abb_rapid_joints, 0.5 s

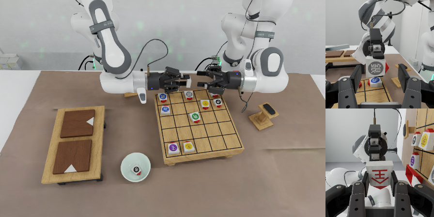R joints 3 7 22 -128 103 107 -47, 443 55 238, -7 100 -1, 0 -1 -100, 36. L joints -27 -2 18 -137 -90 92 134, 444 106 247, -7 -100 -1, -100 7 1, 60. Camera 1052 -54 873, -59 1 -81, 0 100 2
T_ROB_R: MoveAbsJ [2.7,7.2,22.1,-128.2,103.0,107.4,-46.8], vmax, fine, tool0;
T_ROB_R: g_MoveTo 35.8;
T_ROB_L: MoveAbsJ [-27.2,-2.4,18.5,-137.2,-89.9,91.7,134.0], vmax, fine, tool0;
T_ROB_L: g_MoveTo 59.6;

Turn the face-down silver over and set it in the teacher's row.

T_ROB_R: MoveAbsJ [2.7,8.2,22.1,-127.0,102.8,107.2,-46.6], vmax, fine, tool0;
T_ROB_R: g_MoveTo 0.1;
T_ROB_L: MoveAbsJ [-25.9,-0.7,17.2,-136.5,-91.0,91.3,135.3], vmax, fine, tool0;
T_ROB_L: g_MoveTo 60.2;
